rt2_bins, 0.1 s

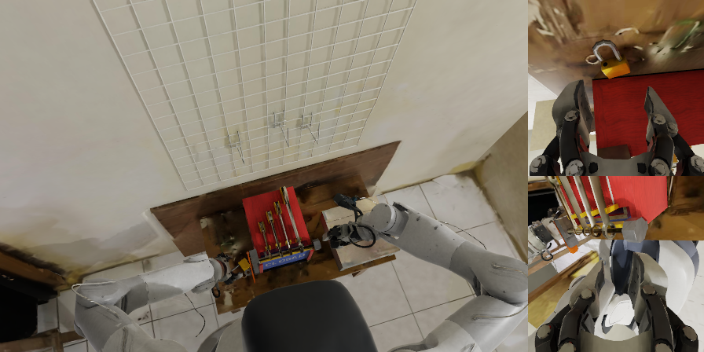R 381 -152 253, 2 59 -80, -5 -80 -60, 26. L 329 162 72, 25 -33 -91, 93 35 13, 62. Camera 54 43 1481, 41 1 -91, 0 -100 -1

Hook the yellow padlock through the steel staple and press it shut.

0 128 128 128 128 128 128 204 129 125 125 127 131 136 129
